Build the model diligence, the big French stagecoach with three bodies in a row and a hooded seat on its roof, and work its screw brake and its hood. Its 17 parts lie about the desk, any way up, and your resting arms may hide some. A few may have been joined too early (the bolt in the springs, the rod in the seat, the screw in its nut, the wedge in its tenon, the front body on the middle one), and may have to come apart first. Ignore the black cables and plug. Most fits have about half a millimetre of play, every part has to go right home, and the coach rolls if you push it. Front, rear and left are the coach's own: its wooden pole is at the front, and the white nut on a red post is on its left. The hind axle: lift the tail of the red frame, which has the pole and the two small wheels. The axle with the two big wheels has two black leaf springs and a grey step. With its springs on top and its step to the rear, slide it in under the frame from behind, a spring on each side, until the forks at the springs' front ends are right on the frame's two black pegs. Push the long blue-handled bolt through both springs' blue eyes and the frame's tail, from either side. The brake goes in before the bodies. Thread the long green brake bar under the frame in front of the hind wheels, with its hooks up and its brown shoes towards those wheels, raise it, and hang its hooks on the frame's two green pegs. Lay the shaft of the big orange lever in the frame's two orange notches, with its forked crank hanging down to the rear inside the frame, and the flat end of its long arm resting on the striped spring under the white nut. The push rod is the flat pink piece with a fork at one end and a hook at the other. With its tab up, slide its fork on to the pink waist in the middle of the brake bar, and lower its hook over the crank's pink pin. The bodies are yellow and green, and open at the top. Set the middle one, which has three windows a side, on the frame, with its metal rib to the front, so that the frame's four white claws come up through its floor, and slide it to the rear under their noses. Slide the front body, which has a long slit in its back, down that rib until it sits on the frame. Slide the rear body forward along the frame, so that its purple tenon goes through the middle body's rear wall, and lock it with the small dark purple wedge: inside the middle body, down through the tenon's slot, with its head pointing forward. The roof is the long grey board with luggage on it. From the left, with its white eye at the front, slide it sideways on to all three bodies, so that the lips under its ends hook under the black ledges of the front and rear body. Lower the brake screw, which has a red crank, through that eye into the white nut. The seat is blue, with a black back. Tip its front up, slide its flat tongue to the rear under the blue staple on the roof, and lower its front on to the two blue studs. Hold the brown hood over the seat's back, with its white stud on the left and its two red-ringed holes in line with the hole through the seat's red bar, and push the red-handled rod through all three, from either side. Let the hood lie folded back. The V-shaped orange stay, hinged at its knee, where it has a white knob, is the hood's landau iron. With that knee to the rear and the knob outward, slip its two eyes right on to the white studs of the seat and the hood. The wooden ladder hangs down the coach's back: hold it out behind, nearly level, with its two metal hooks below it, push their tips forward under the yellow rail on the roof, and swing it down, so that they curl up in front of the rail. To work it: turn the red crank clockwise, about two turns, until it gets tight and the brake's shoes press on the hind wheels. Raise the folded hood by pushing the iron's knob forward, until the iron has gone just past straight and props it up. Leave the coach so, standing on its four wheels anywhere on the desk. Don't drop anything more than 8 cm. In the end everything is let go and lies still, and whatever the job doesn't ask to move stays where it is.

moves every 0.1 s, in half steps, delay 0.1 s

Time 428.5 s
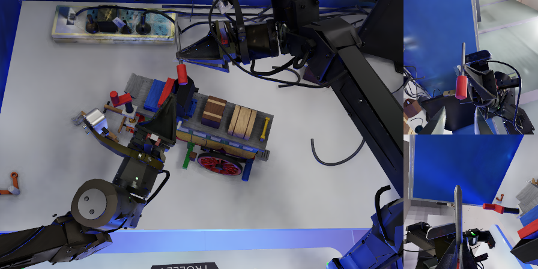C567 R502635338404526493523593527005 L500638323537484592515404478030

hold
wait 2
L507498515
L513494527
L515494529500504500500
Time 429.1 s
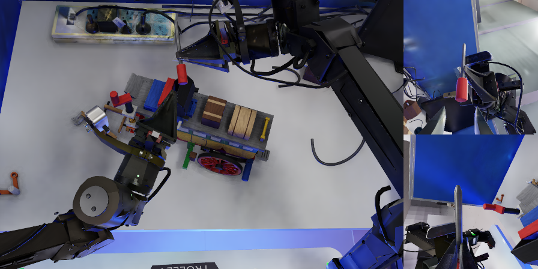C567 R502635338404526493523593527005 L501638326536484592515404478030

L511498515
L511500513
L511500515
L511502515
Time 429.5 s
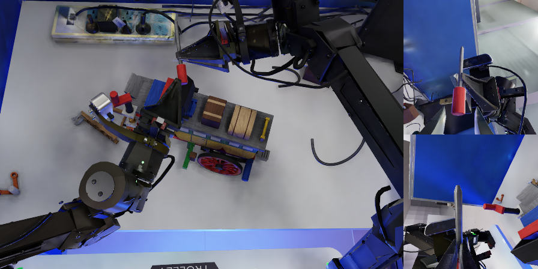C567 R502635338404526493523593527005 L502636329537484592515404477030

L512502511
L510500512
L510500512
L510502512
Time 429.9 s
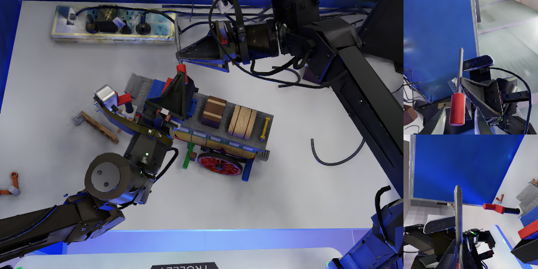C567 R502635338404526493523593527005 L503636332537484592515404477030

L508502506
L504502501
hold
L504502499
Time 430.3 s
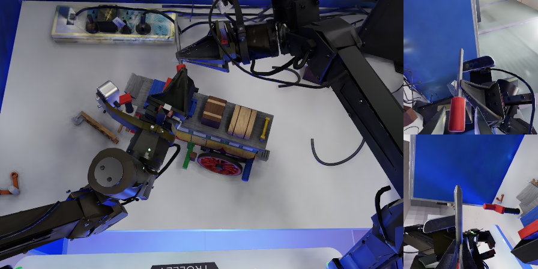C567 R502635338404526493523593527005 L504636333537484592515404477030

L504502499
hold
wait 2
L500500500500500500470
L500500500500500500470
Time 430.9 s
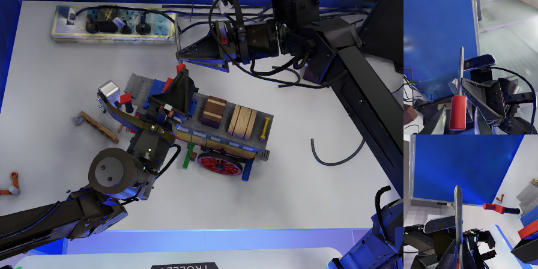C567 R502635338404526493523593527005 L504637333538485591515404478016

L500500500500500500484
L500498500500500500487
L500498500500500500487
L500500500500500500487
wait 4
R500500500500500500514
R500500500500500500511
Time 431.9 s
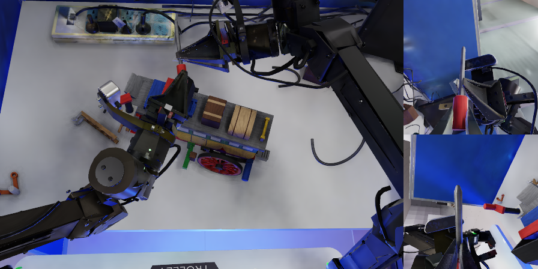C567 R502635338404526493523594527008 L504637333538485591515404478014

R501500502500500500507
hold
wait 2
R518496503
R530492503
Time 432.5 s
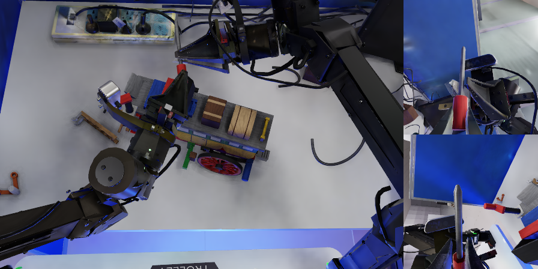C567 R503635338404526493523593527016 L504637333538485591515404478014

R534492502
R527490498
R522492495
R517494495
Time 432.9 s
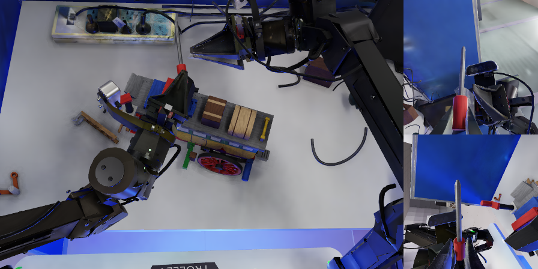C567 R509633339404526494524593527016 L504637333538485591515404478014

R514496498
R514494498
R514494498
R514496498
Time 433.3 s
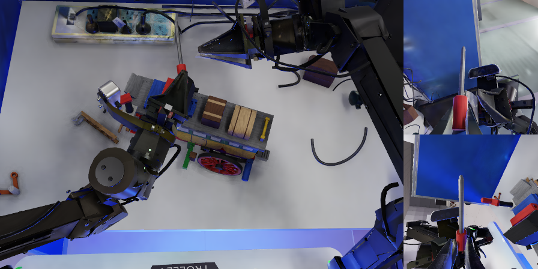C567 R512632339404526494524593528016 L504637333538485591515404478014

R508498498
hold
hold
hold
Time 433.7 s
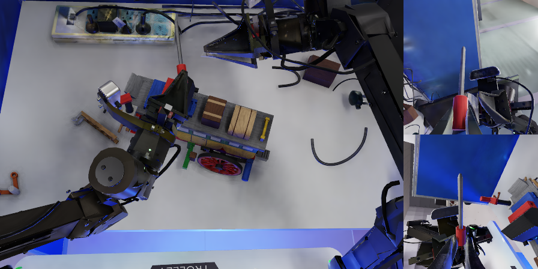C567 R513632339404526494524593527016 L504637333538485591515404478014

hold
hold
hold
R521520512503510489540
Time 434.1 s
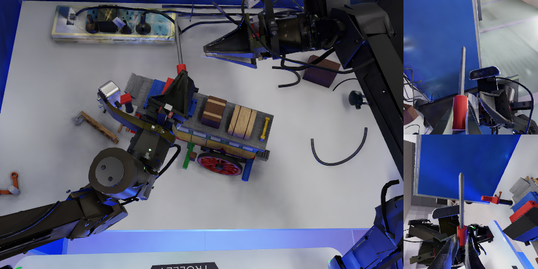C567 R513632339404526493523593527016 L504637333538485591515404478014

R543538522504518480540
R543540524505518477540
R545542522507518477538
R547546523509522474525
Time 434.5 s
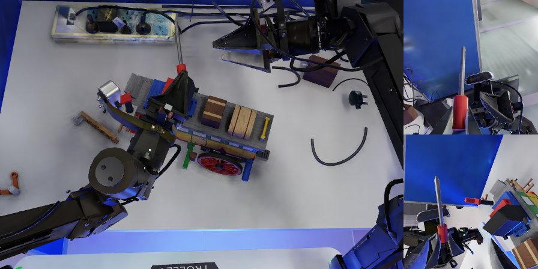C567 R520638343407536503535590527076 L504637333538485591515404478014

R543540522505520477510
R546540525507520477500
R550546526509520474500
R543540524508518479500
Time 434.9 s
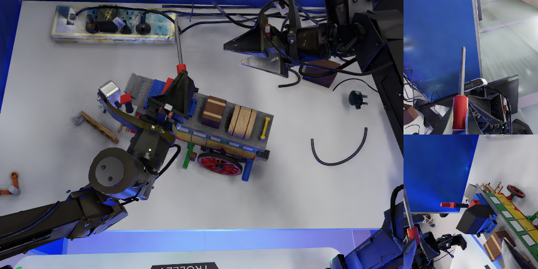C567 R528647347414549515551583523086 L504637333538485591515404478014

R546538525509520476500
R553542527511522474500
R545536524508518479500
R546538527507520477500
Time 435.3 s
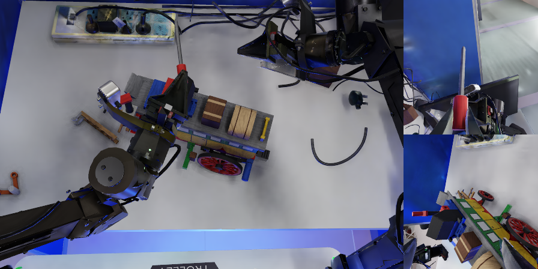C567 R537654351424559527564574520086 L504637333538485591515404478014

R553544529509522474500
R546536525507520477500
R551536528509520476500
R556542531511522474500
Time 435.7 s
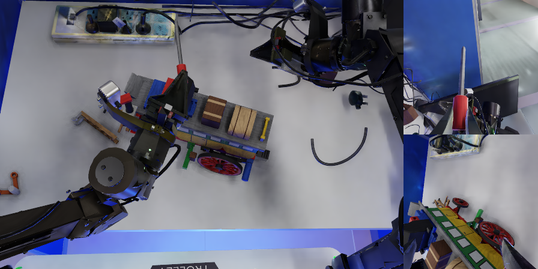C567 R544661355434567535574565515086 L504637333538485591515404478014

R548534525508520479500
R551534528509520476500
R554538531511524474500
R548534527507520477500
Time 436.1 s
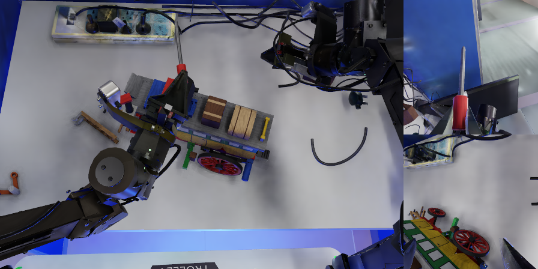C567 R553670359451574546585552508086 L504637333538485591515404478014

R551534528507522477500
R558538532509524476500
R552536526508522479500
R553536527507522477500
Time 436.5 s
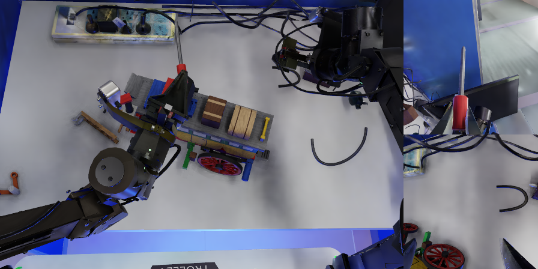C567 R562676363467578553592540499086 L504637333538485591515404478014

R558542532509526474500
R550536526507522477500
R552536526507522477500
R558538532509526476500
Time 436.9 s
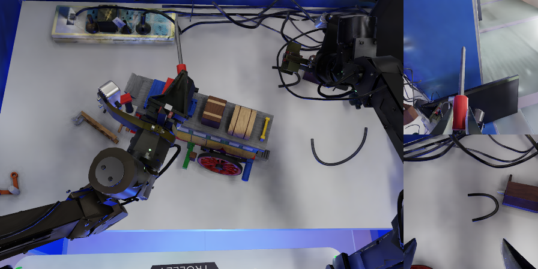C567 R570683368483579559596528491086 L504637333538485591515404478014

R553534527508522479500
R554532525507522477500
R553530527509522476500
R551532524508524479500
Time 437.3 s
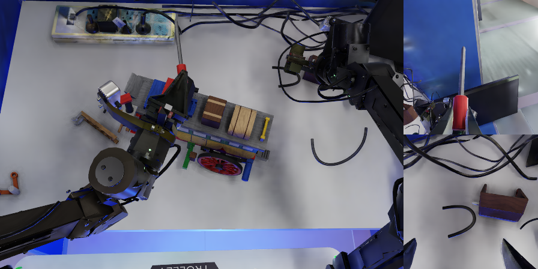C567 R578691372501578562597515480086 L504637333538485591515404478014

R536518514506516486500
R531510513507514487500
R532512515507514487500
R533516513507514487500
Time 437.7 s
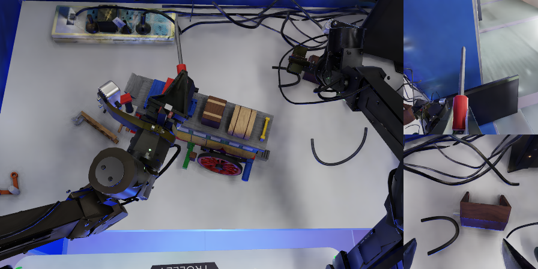C567 R583695375511576564596508474086 L504637333538485591515404478014

R528512510505514488500
R526506509505512490500
R523506507505510490500
R521504508505510490500
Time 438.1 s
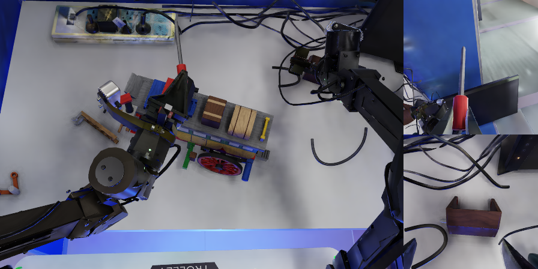C567 R586697376517574565595504470086 L504637333538485591515404478014

R523508505503512491500
R523506505503510491500
R518502503504508492500
R513498502503506495500
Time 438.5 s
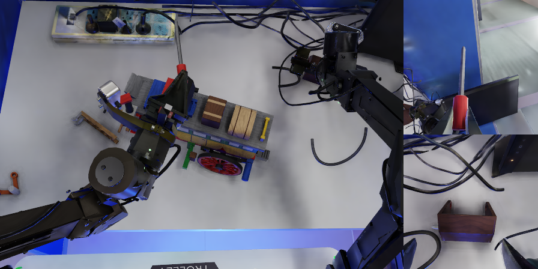C567 R588699377521573565595502468086 L504637333538485591515404478014

R511498501503506497500
R511498501501506497500
R511498501503506497500
R510498499501506497500
R506498500
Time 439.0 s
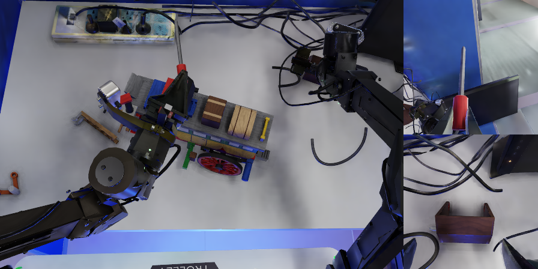C567 R588699377522573565594501467086 L504637333538485591515404478014

R504498501
hold
hold
hold
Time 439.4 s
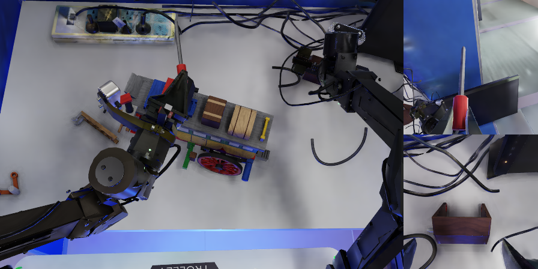C567 R589699377523573565594501465086 L504637333538485591515404478014

R504512511
R509522520
R509524522502500499500
R503510518
R501504516
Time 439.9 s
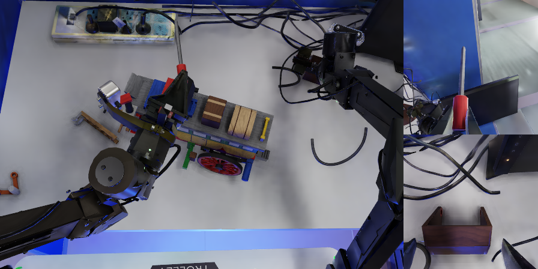C567 R591703380524573564593500464086 L504637333538485591515404478014

R501506516
R502510514
R502510512
R500508515
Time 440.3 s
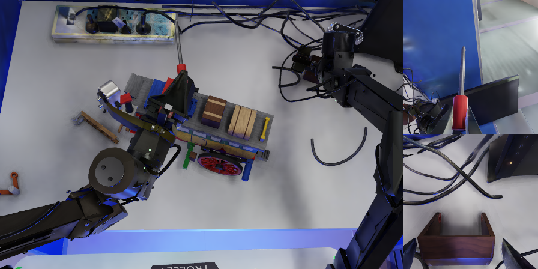C567 R592705382525573564593500464086 L504637333538485591515404478014

R500508515
R500506513
R499502509
R495498506
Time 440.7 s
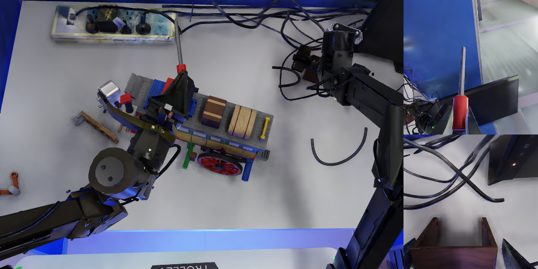C567 R592707384525572564593500463086 L504637333538485591515404478014

R495498504
R495498504
R495498504
R495498504
R497498503
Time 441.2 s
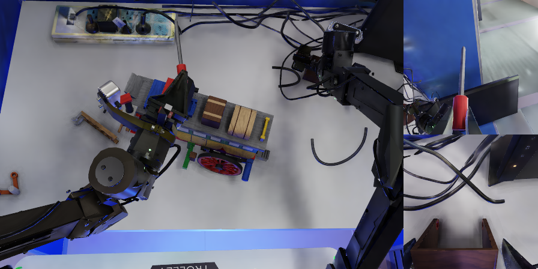C567 R592707384524572565593501464086 L504637333538485591515404478014

hold
hold
hold
R500500500500500500460
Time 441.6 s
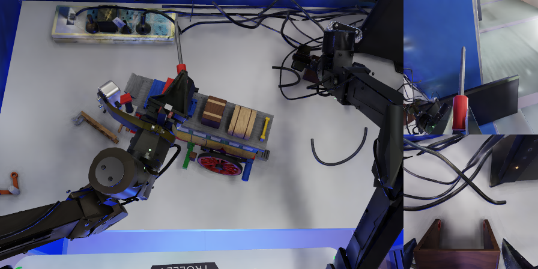C567 R592707384524572565594501465086 L504637333538485591515404478014

R500500500500500500460
R500500500500500500460
R500500500500500500460
R500500500499500498460
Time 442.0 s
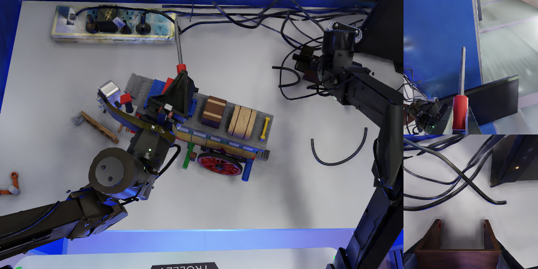C567 R592707384524572565594501465070 L504637333538485591515404478014

R500500500500500500460
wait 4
R499470498 L488510483498506513490
R499442498 L479522467494510527490
R481428487499490498490 L479532460492514534490
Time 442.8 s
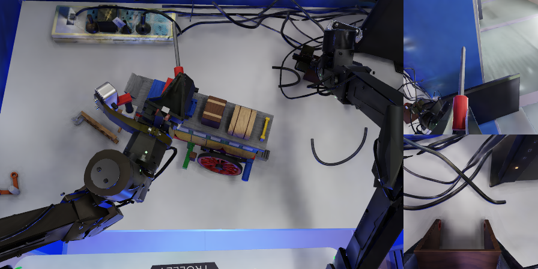C567 R592703384524573564594500465070 L501637330540488591520404478014

R463432476501480497490 L484542461492514536490
R463462476497480499490 L492538473494512527490
R459470471495478497490 L492534475493510525490
R453468464495474497490 L489536472493510525490
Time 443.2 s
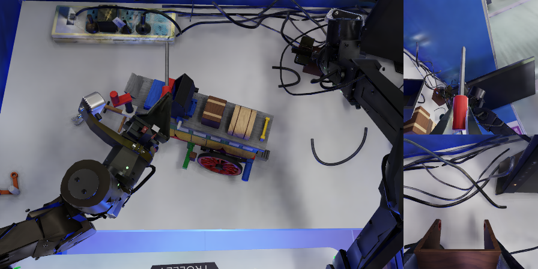C567 R586693381517572567597499476070 L498642324548499588535408480014

R451460463497472497490 L487536471493510525490
R447458464499470496490 L488540470494512527490
R448462462497468497490 L488542468494512529490
R451464463497470497490 L488542468494510527490
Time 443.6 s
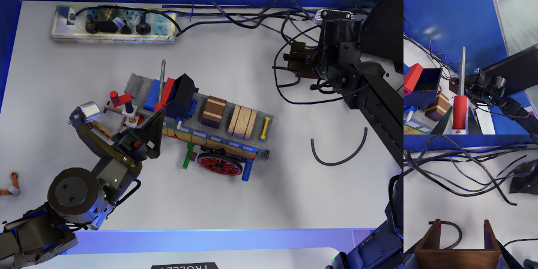C567 R576684375506572569600497494070 L495647318552509585547414481014

R448464462497470497490 L486544469492510528490
R446462460495468497490 L483548467493512530490
R448466462495470497490 L484548469494510527490
R449462464497470497490 L486552469494510527490
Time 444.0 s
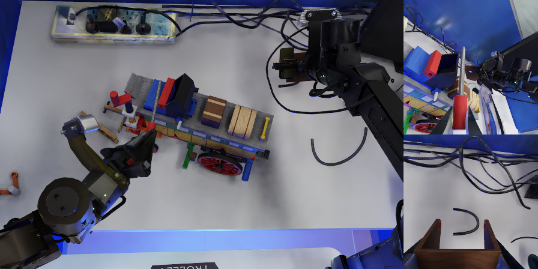C567 R566677368494573568599496513070 L491654313555520581559422480014

R446458462497468497490 L483552467492510528490
R449460466497470497490 L485548471494510527490
R449462464499470496490 L482552470494510527490
R445464459497468497490 L482556468493512530490
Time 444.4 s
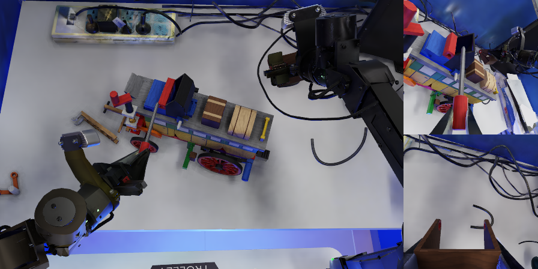C567 R557670362484574565595494531070 L488661307556531577569430479014

R450466461497470499490 L482552470494510527490
R449464464497470499490 L492534482495506516490
R446464460497470497490 L496518493497502509490
R450466461497470499490 L497506499
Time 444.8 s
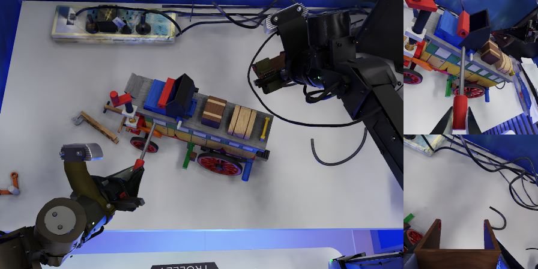C567 R547663356473575560587493549070 L486667303555540573575438478014

R450468461497470499490
R447468458497468497490
R450470461497470497490
R449472459497470497490
